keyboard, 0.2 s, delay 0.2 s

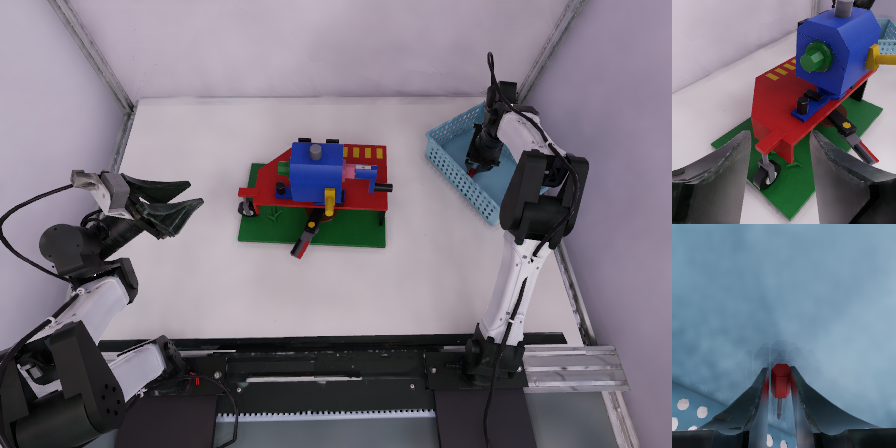R 372 807 596, 14 92 36, 93 -1 -36, 15. L -266 589 372, 76 -14 64, 65 0 -76, 41. Camera 837, 1 88 47, 100 -1 0

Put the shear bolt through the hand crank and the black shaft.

R> d1 r10 w10 i4 q6 j2 x15 L> x1
